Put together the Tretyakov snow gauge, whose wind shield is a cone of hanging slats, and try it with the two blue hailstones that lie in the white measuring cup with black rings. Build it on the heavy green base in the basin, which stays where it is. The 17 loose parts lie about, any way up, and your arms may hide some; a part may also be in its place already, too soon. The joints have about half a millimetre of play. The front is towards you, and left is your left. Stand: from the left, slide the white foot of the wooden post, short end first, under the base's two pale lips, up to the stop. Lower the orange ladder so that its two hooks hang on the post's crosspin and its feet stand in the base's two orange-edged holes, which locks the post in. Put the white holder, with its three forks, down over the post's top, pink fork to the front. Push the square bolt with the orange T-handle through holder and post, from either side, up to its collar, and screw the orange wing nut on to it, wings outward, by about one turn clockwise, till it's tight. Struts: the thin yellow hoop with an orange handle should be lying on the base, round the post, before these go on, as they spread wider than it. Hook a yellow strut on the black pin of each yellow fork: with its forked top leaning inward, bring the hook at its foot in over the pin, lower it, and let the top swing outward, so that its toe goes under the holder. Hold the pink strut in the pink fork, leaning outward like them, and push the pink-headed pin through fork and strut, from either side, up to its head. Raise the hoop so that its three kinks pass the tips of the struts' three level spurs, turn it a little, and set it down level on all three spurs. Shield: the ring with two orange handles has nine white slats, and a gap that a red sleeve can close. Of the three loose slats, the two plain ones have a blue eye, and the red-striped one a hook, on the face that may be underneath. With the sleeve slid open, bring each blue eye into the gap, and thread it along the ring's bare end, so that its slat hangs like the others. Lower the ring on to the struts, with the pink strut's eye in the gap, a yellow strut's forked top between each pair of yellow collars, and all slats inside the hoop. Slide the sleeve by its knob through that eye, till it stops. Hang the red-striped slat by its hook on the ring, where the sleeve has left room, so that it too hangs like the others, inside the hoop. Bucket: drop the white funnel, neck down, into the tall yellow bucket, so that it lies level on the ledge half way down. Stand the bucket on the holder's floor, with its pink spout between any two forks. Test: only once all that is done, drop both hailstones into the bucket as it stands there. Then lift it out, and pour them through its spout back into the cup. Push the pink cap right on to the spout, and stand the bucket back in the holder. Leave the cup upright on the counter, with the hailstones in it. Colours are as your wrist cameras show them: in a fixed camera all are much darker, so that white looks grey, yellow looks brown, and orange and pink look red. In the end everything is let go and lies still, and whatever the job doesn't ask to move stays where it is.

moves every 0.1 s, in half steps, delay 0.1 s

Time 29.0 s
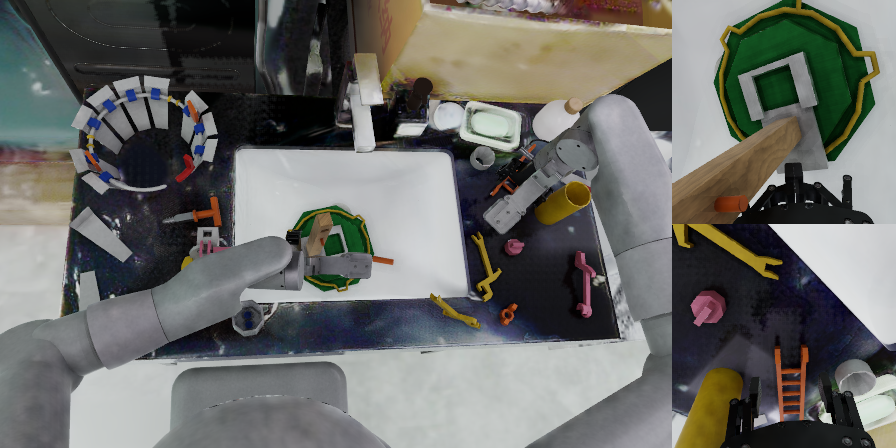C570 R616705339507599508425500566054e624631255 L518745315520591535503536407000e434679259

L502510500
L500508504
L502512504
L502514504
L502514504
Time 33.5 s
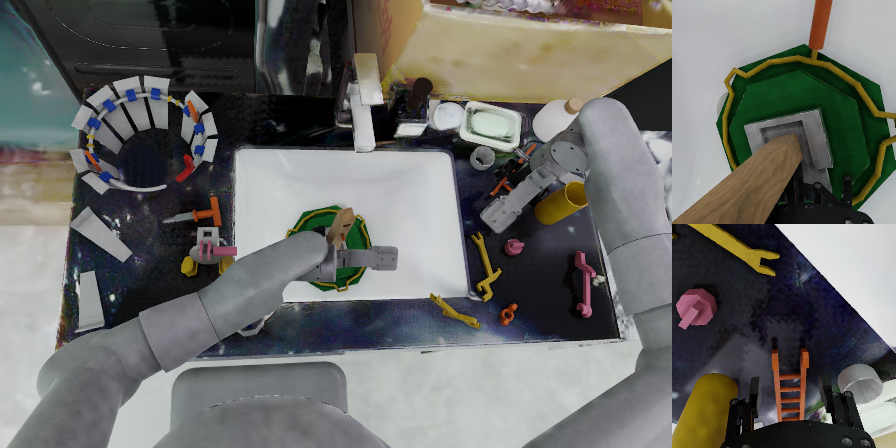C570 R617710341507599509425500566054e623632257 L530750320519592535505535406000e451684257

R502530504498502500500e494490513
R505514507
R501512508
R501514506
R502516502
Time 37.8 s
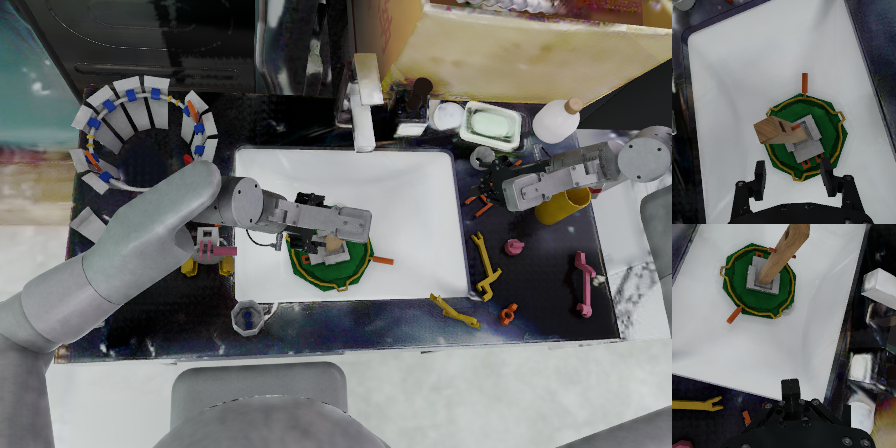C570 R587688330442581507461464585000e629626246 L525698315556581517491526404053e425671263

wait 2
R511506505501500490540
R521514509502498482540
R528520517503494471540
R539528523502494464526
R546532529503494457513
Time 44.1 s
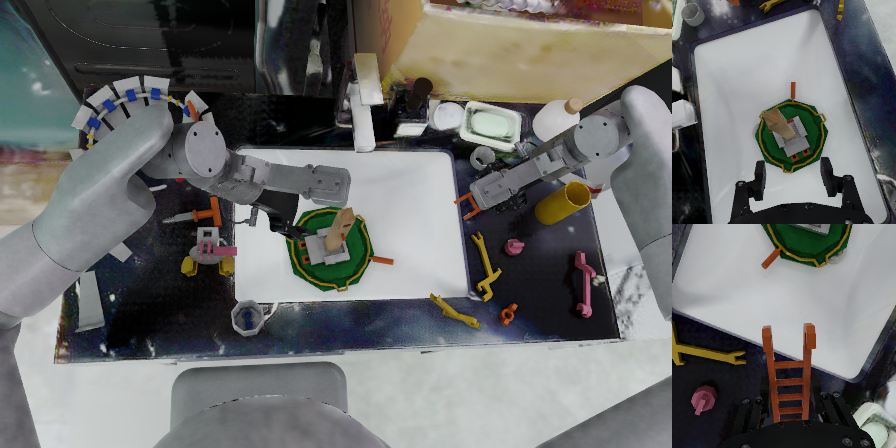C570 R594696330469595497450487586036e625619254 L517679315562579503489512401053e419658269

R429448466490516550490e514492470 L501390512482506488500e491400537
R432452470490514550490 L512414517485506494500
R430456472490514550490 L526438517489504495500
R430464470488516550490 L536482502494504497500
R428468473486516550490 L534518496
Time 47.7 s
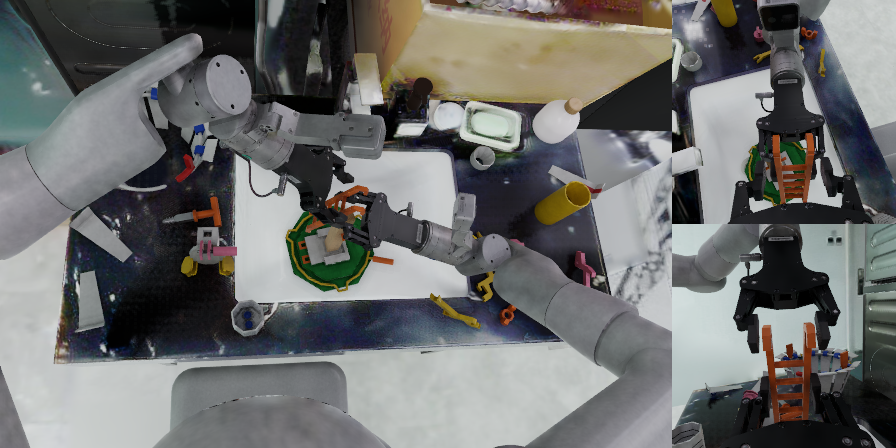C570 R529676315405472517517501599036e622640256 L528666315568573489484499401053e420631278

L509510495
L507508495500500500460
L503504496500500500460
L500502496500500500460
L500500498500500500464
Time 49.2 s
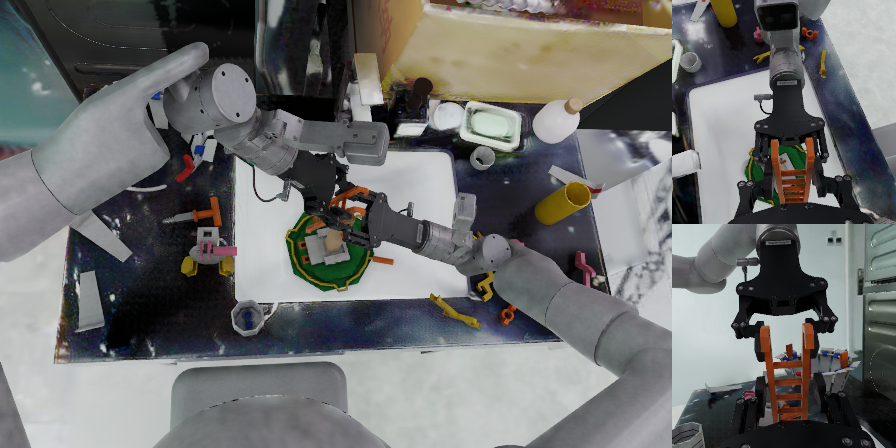C570 R529676315405472517517501599045e622640256 L530667314568573489484500401036e420632279

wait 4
R518506498
R533510494
R528512499
R524512497
R526510497e507514479
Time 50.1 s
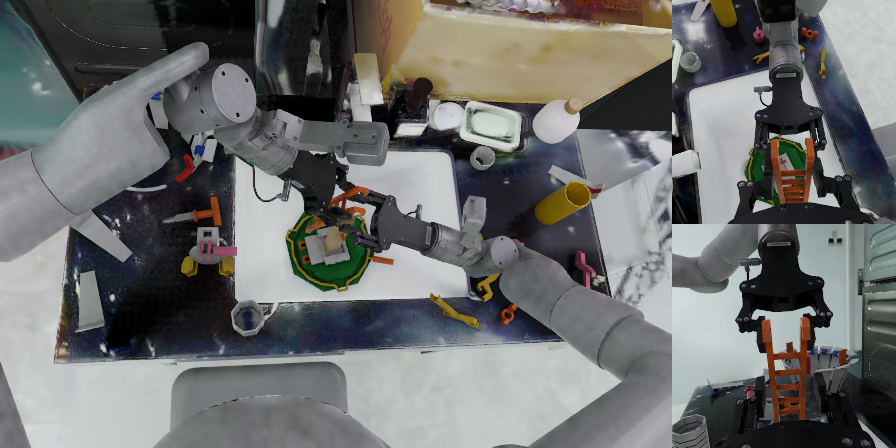C570 R533677314405472516516501599045e623640254 L530667314568573489484500401036e420632279

R526512497e507516477
R524514497
R518514496
R516510498
R516508496
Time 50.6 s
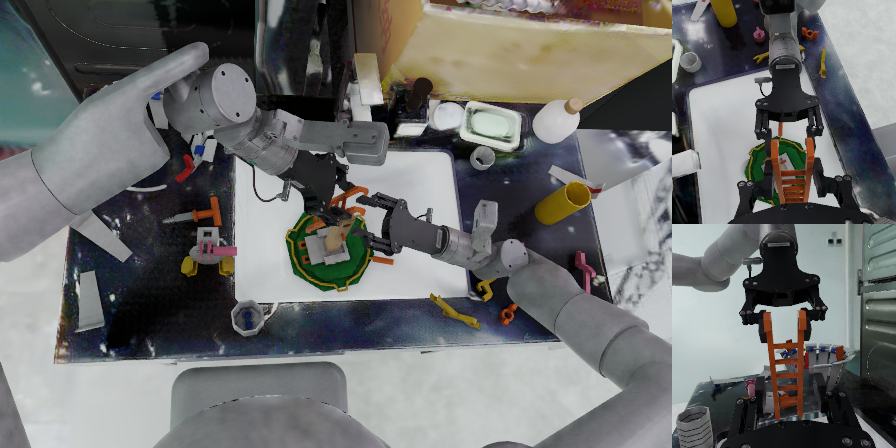C570 R538678314405472516517500599045e624642251 L530667314568573489484500401036e420632279

R518508498
R516508498e504512485
R508506499e502512486
R506508497
R504508500
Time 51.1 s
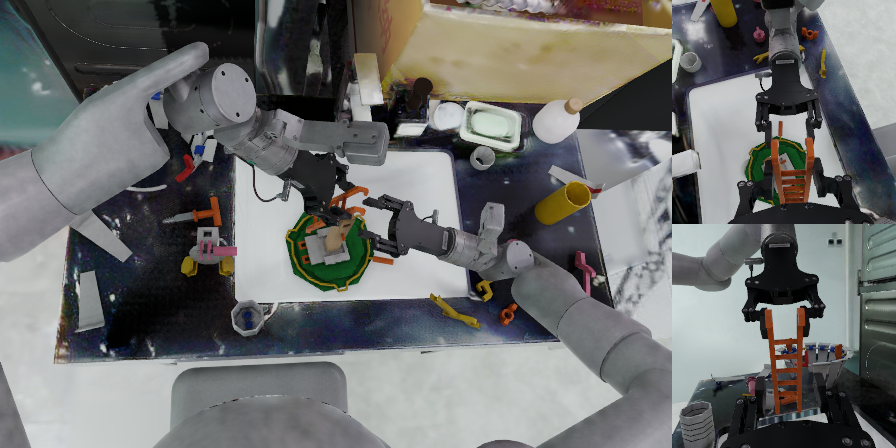C570 R540679313405472516516500599045e625644249 L530667314568573489484500401036e420632278

R502504502
R502504500
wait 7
R505504509492500497500 L503518506500490500490
R508510517481500492500 L503534510500482500490
R512516519470498488500 L505558507500470498490
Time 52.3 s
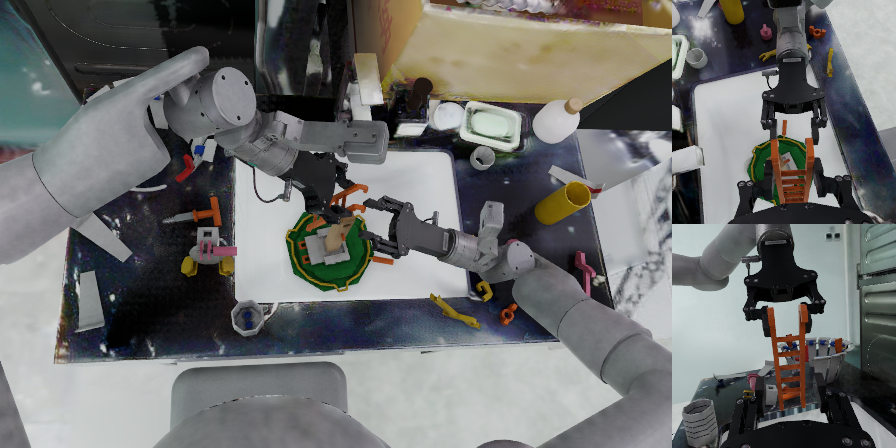C570 R541681314405474518517506598045e625643249 L530669316568573493490501401036e420635278

R516522514464496484500 L506572513500462496490
R519528510460498483500 L505582509498460496490
R521530505455498481500 L507584509498460496490
R522534497453496480500 L508572501498474496490
R521534493453496480500 L509562493498488496490
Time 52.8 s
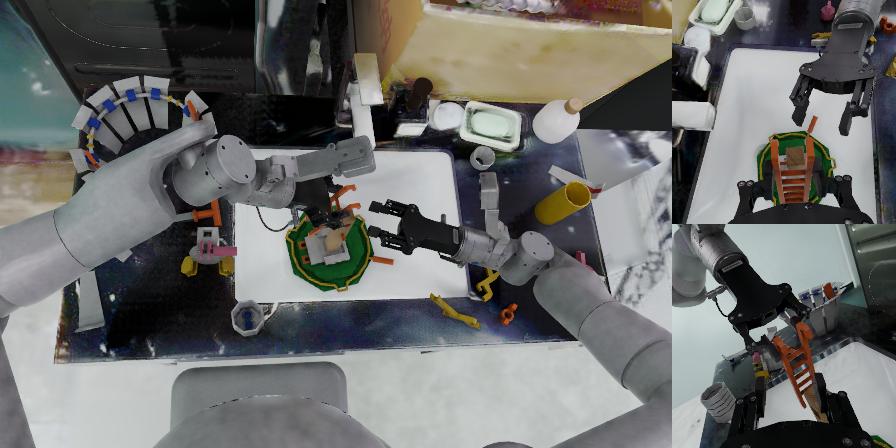C570 R545689316402497520518540590045e628638246 L531688321568571518524501403036e418653271

R521534487455496481500e508490481 L505544495
R520536483455496481500e506494483 L503536494
R519538477460498483500 L502520498
R517534476464496486500 L500508500e495486505
R513524476472496489500 Le493482507
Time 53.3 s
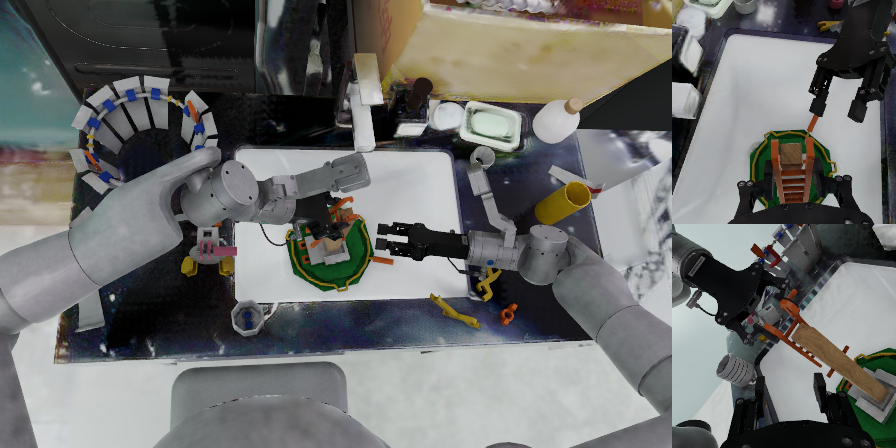C570 R551700311403521513524570567045e629635242 L532696320568570519527500404036e419660268

R511520476481498490500
R506510485489500495500
R501502496
hold
hold
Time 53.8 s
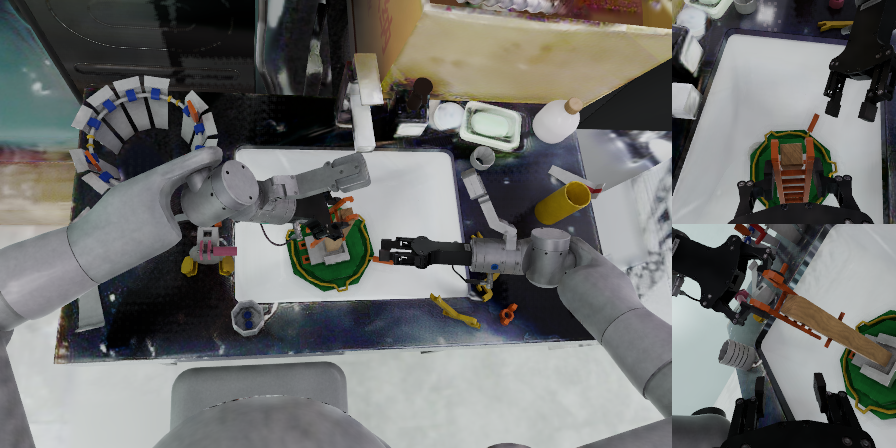C570 R553704308404527509527576559045e630634241 L532697320568570520527500404036e418658269

L500506500
L502512500
L500510500
L500512498
L502514498
L500512498
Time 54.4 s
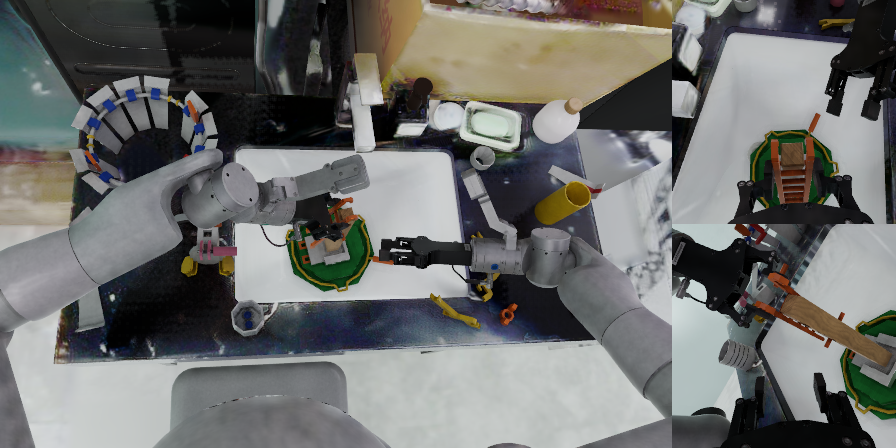C570 R553704308404527509527576559045e630634241 L532699320568570520527501404036e418658269

L500510500e498492502
L500512500e498492502
L498510500
L500504500
hold
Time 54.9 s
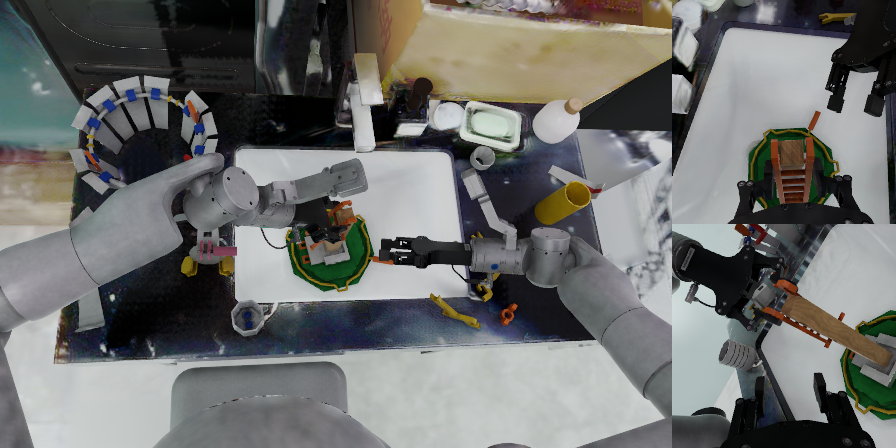C570 R553704308404527509527576559045e630634241 L532701320568570520527500404036e418658269

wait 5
L500506500
L500510500
L500514498
L500514498
L500516498
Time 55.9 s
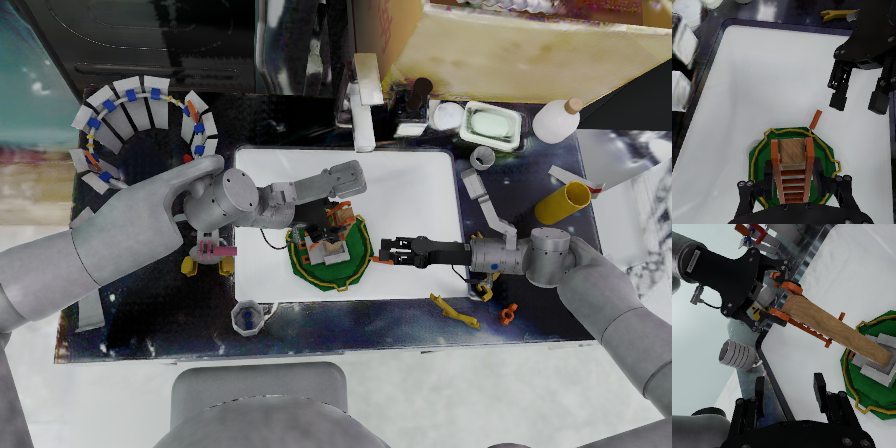C570 R553703308404527509527576559045e630634241 L532703320568570520528501404036e418658269

L500518498
L502526498
L502534498
L500540498
L500538498
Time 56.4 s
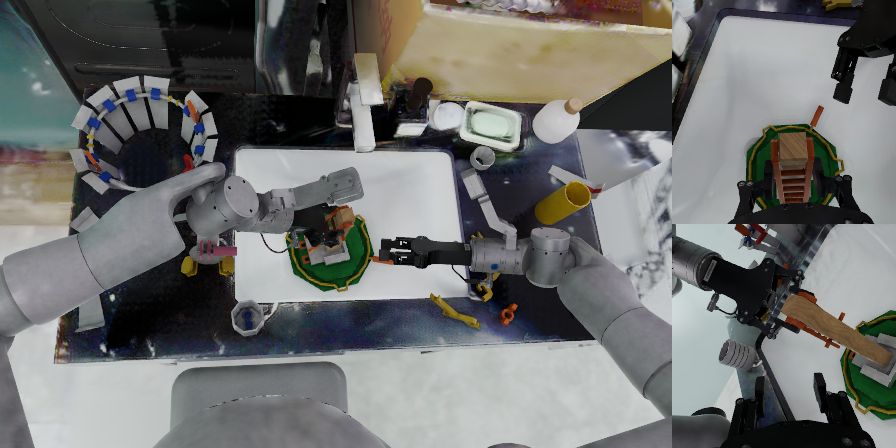C570 R553703308404527509527576559045e630634241 L532709320568570520528501404036e418660268

L500532498
L502524498
L502520498
L502518498
L500516498
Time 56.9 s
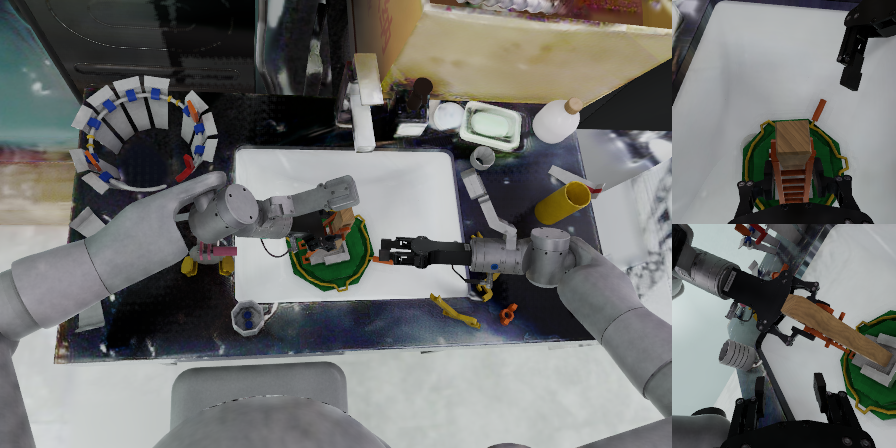C570 R553703308404527509527576559045e630634241 L531716320568570520528501404036e419662267

L500514498
L502514498
L502514498
L502508498
hold
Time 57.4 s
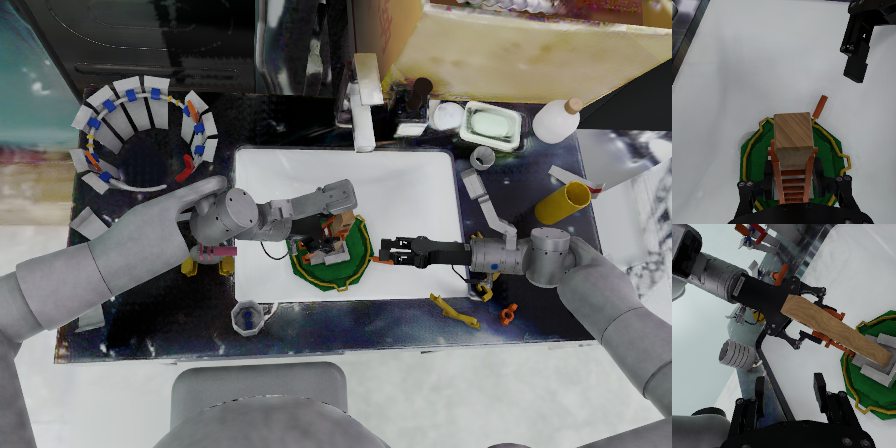C570 R553703308404527509527576559045e630634241 L531719320568570520528501404036e419663266

hold
hold
L502504500
L500510500
L500512498
L500512498
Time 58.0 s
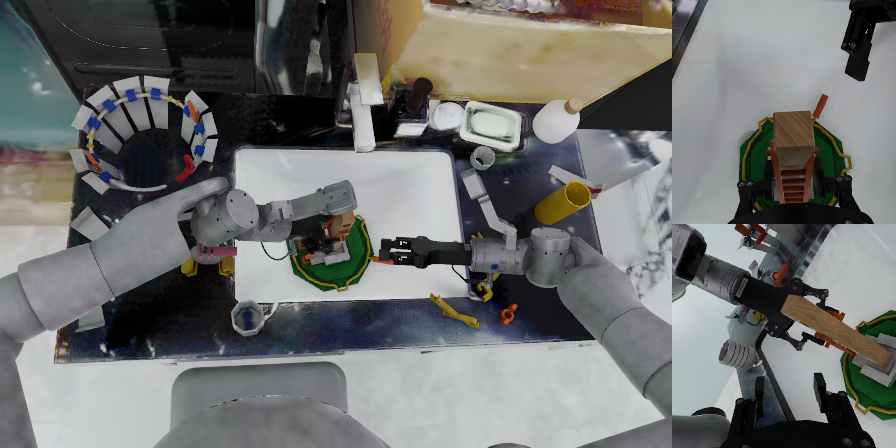C570 R553703308404527509527576559045e630634241 L532720320568570520528501404036e420664266

L502512498
L500512500
L500508500
hold
hold
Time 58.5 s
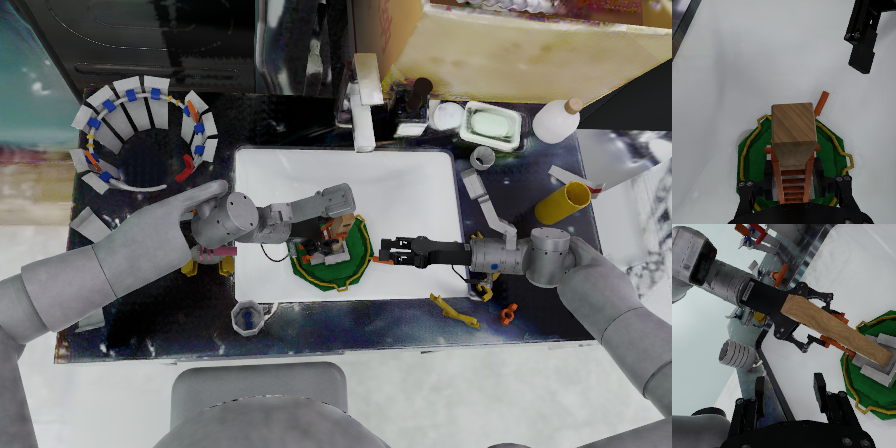C570 R553703308404527509527576559045e630634241 L532723320568570520528500404036e420664266

hold
R492478501506494497506 L500500498500500500514
R484458502510488497506 L500500498500500500510
R471438508521476493500 L500500500500500500508
R458434505529464490500
R447432509533458492500 L488488498
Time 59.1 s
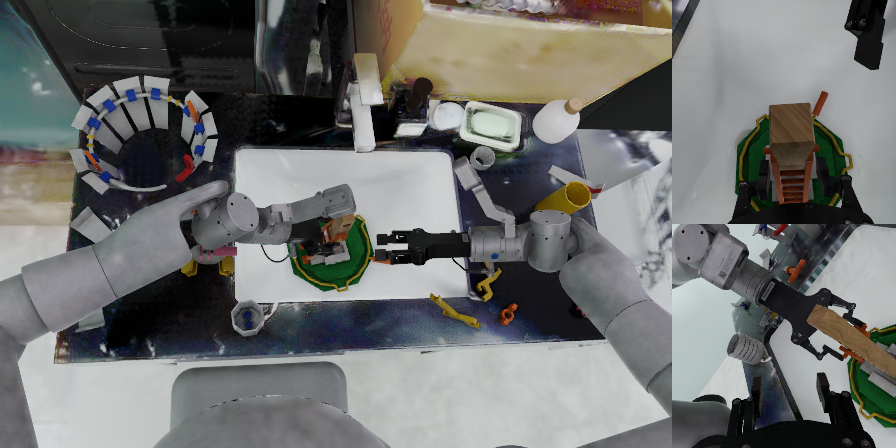C570 R548696307405531498522569569051e629632243 L532723320568570520527500404045e419664266

R443440509535456492500 L475474493
R441448509535454490500 L459456493
R441452509535454490500 L453442492
R441458509535454490500 L439430495
R441464509535456490500 L427424499
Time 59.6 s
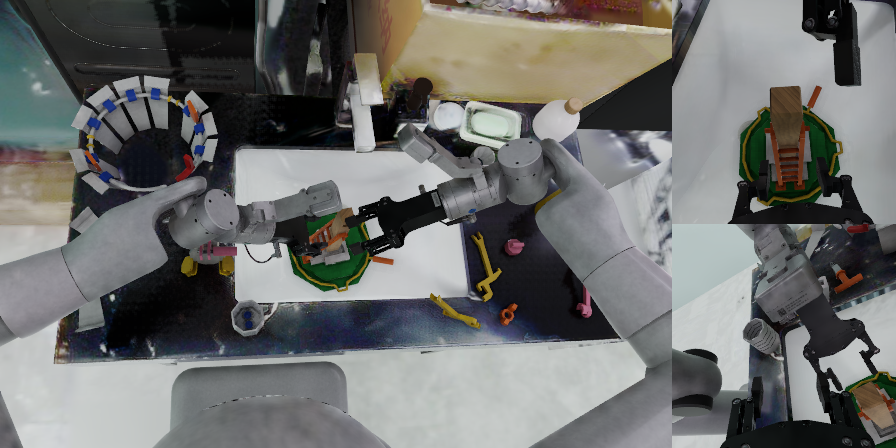C570 R534684308415545472494544589051e623631256 L524714317568571519527500404045e411660263

R439470510535456490500 L409426501
R440474507535454490500 L397430499
R438480508535452490500 L387438500e430460440
R443484509535454488500 L385440500e438462435
R443486511537454487500 L385448498
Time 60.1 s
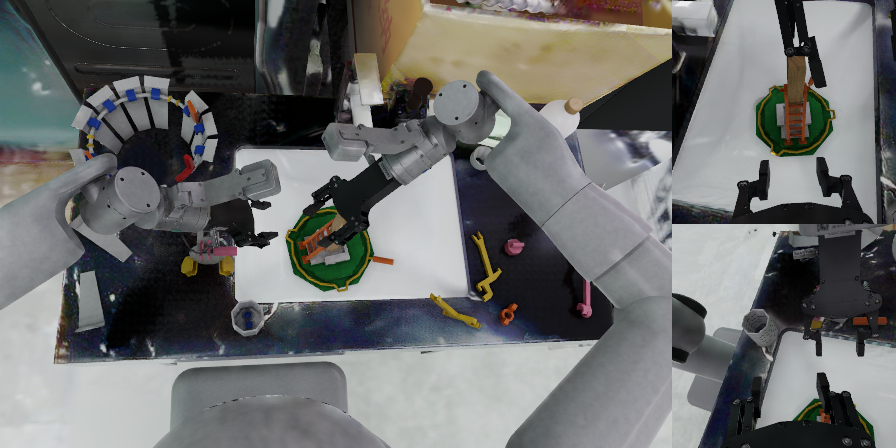C570 R520679308436563457459519589051e610622273 L500697316568570519527500404045e395649252

R443492509537454487500 L383452500
R442498507535454488500 L379456501
R442502505535454488500e414450535 L379458499
R442510507535454488500 L375462499
R440512507535454488500 L377464499
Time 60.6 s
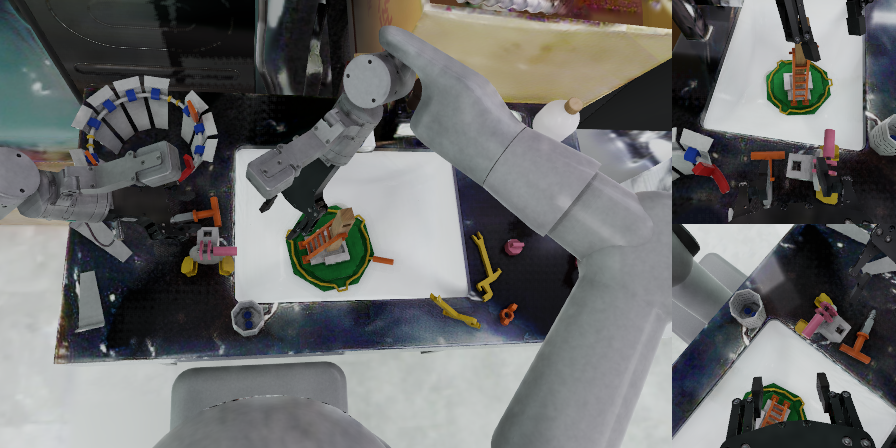C570 R506679310462583459426500568051e589608284 L470685314569570518526500403045e383638235

R438518506533454488500 L387470502
R436522504533454490500e404458510 L400474502
R438528504533454490500e402456502 L422484502
R444532507534454486500 L436490502
R440542505535454488500 L466494500
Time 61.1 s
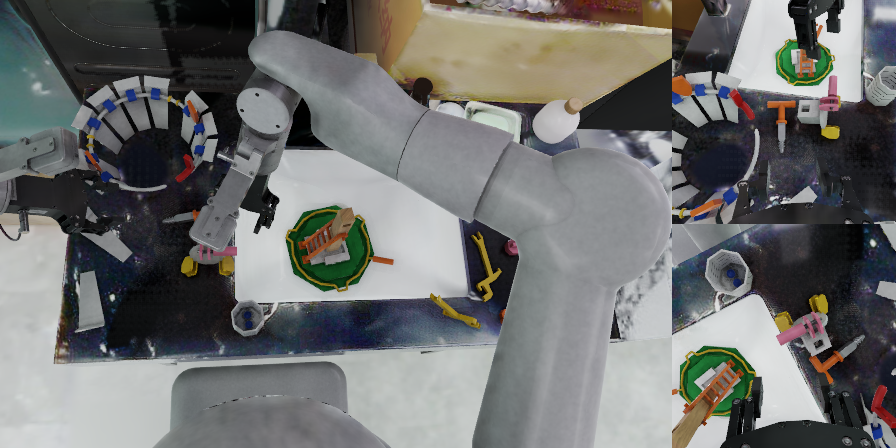C570 R492685312486596476405494531051e567600288 L446680313568570519527500404045e380632225

R438552504533454490500 L486496502
R448560500527460491500
R455568497523466491500
R475568495511482495500
R489560491500494498500
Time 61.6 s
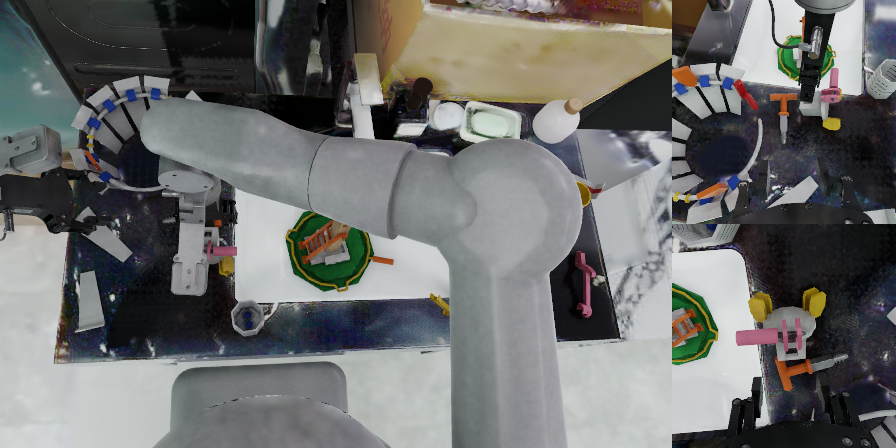C570 R479699314499600499400499495051e549601287 L443680313568571519527500404045e380631223

R500534498
R498514496e505518505
Re507512505
hold
hold
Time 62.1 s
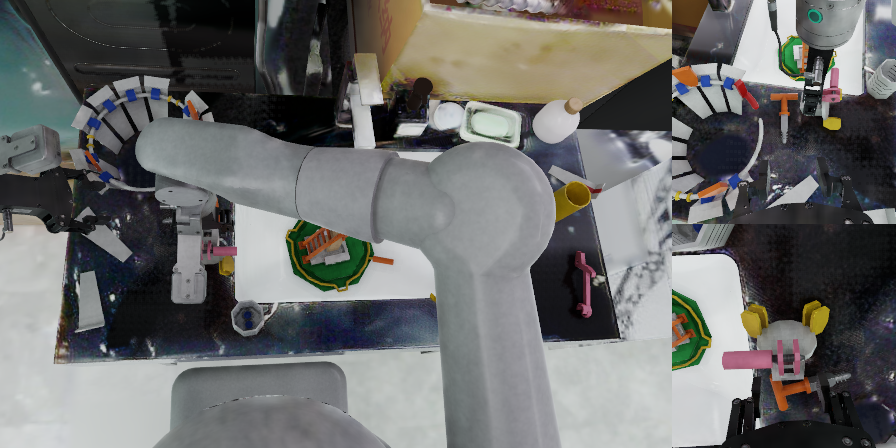C570 R478705313500600499400500493051e547606288 L443679313568571520528500404045e379631223

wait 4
R500516502
R500528502
R500530498
R498524496
R498522498e507528507
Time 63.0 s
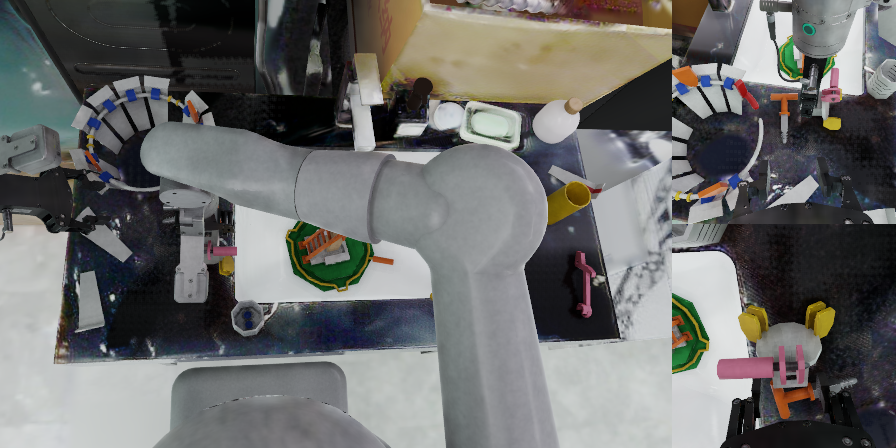C570 R479709313500600499400500494051e547609289 L443679313568571520528500404045e379631223

R500518498e509530507
R499518494
R500516498
R498514498
R498516498
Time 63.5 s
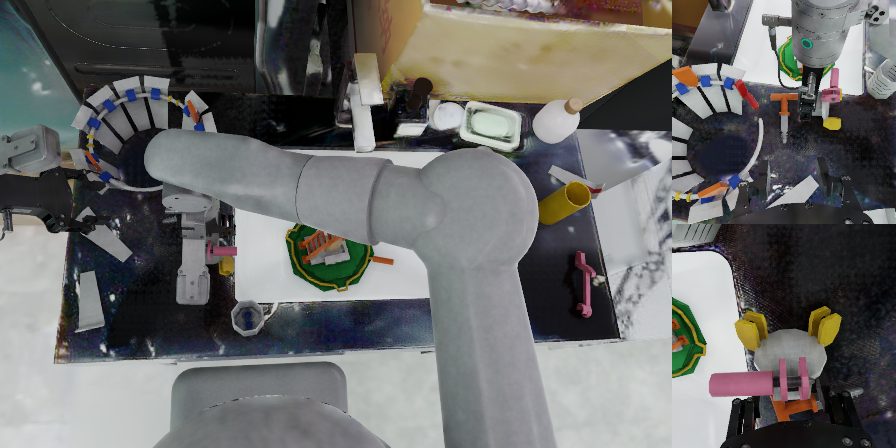C570 R479714314500600499400500494051e547613290 L443679313568571520528500404045e379631223

R498510498498500500460
R498504498498500500460e504512501
R498502498500498500462e504508501
R500502496500500502468
R500502498500500500468
